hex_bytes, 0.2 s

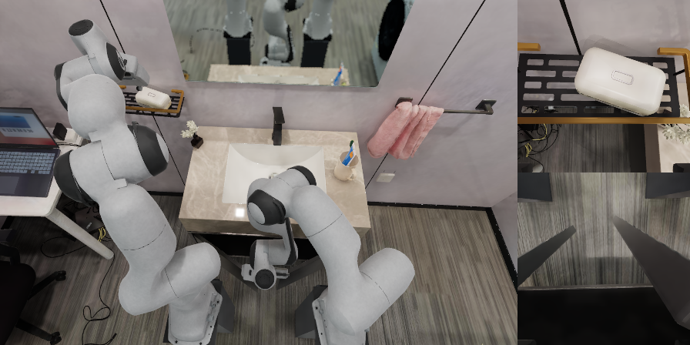R 19 1356 313, 1 94 33, -100 -1 8, 75. L -486 750 821, 1 97 23, 100 0 -6, 78. Camera 1136, -1 85 52, 100 1 0

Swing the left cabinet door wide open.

94287379A84B8749170D9800800800800800800000
